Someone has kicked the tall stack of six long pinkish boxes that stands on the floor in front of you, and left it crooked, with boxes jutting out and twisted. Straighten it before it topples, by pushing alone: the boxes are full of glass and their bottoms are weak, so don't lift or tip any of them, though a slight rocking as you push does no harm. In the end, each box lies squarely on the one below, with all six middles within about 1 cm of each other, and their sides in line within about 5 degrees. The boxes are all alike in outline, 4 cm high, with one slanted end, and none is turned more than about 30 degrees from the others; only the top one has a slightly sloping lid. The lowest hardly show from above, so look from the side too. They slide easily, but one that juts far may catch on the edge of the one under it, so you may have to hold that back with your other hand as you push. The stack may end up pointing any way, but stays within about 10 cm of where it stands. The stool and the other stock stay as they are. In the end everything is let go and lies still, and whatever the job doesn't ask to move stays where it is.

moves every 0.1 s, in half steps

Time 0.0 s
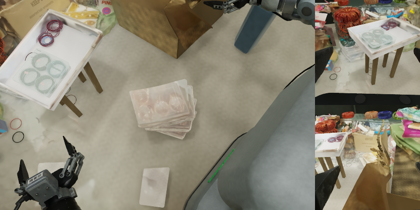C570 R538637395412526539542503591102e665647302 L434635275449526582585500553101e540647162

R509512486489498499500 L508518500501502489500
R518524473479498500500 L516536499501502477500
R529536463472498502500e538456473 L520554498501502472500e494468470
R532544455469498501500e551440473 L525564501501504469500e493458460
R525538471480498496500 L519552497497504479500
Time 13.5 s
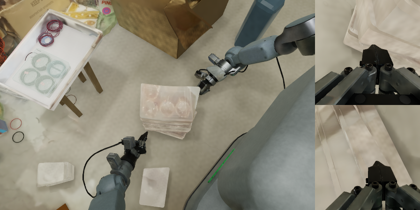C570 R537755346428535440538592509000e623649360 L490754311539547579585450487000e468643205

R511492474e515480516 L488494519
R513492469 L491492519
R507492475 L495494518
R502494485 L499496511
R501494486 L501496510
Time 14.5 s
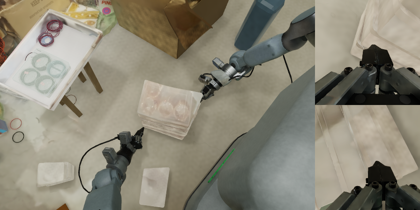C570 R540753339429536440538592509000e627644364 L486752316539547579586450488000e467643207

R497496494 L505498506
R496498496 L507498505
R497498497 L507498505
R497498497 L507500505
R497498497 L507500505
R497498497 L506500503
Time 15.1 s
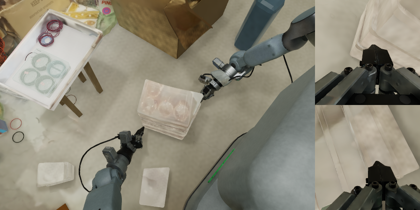C570 R540753338429535440538592509000e627643364 L486752317539547579586450488000e467642207

hold
hold
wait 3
R505488512503502500540 L487482485495492488540
R512478522503504500540 L470464470491484478540
R518470535504506502540 L457454458491482478540
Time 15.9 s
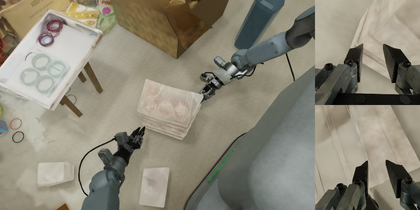C570 R541750340428535441537592510033e630640365 L483747314538546580580441495033e466639203

R519468539507508502540 L457456453490484480540
R520472536506508500540 L467460457491486481540
R524462541507512502540 L460448447490484480540
R529452549511516503536e547438519 L455436436488480475535
R534444555513518502522e554426518 L451430423488478473522e505438417
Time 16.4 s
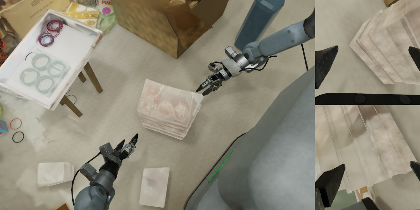C570 R547740351421537452536592512095e640629369 L473734301535546582565425513095e464627189

R533442548511516501511 L461430425487478471511e511440420
R531438545510514502500 L468432426487478471500
R529436544510512502500 L472430431488480473500
R524432538507508502500 L479432441487482474500
R520430533503506500500 L483432448488482475500
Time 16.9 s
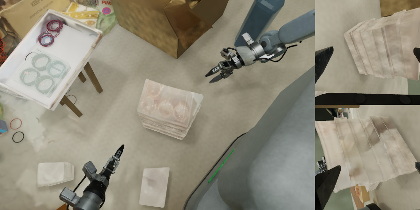C570 R553724360416539463536592515101e651613370 L466716285532546583539414532101e466612173

R510458523 L491458473494490487500
R504486513 L498488489
R501500504
R502502509 L497502494
R502502509 L497502494
R502502509 L497502494
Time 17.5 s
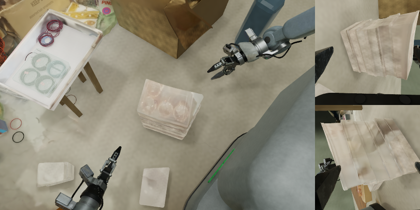C570 R554720362416539463536592515101e653609371 L465713283531546583536413534101e466608170

R502500509 L497502497
R503500506
R501500504
hold
hold
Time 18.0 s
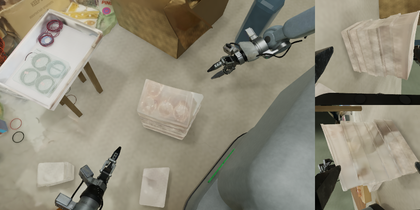C570 R554720363416539464537592515101e653609371 L465713282531546583536413535101e466607170

hold
hold
hold
hold
hold
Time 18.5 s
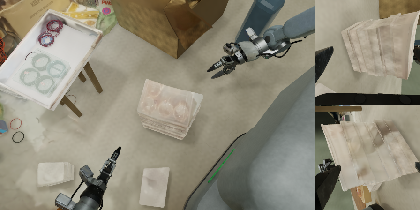C570 R554720363416540464537592515101e653609371 L465713282531546583536413535101e466607170

hold
hold
hold
hold
hold
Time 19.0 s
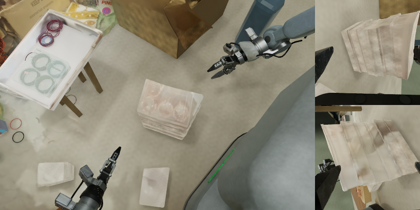C570 R554720363416540464537592515101e653609371 L465713282531546583536413535101e466607170

done
